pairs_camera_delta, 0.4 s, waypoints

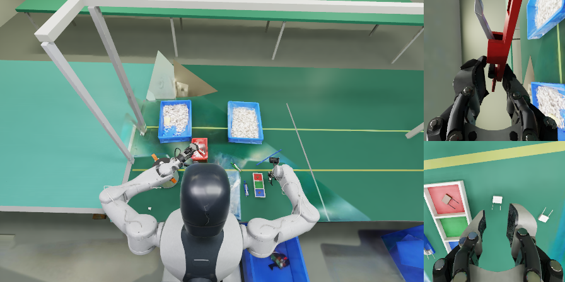R 452 261 1436, 2 27 96, 100 8 -4, 30. L -103 40 1256, 71 -59 39, -6 50 86, 19. Camera 1408, 2 -55 -84

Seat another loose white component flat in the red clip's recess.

R: position x=+5 y=+21 z=+31 rotation rx=-0.5 ry=+2.2 rz=+4.0 grip=+1 | L: position x=+0 y=+0 z=+0 rotation rx=+0.1 ry=+0.0 rz=-0.1 grip=-12
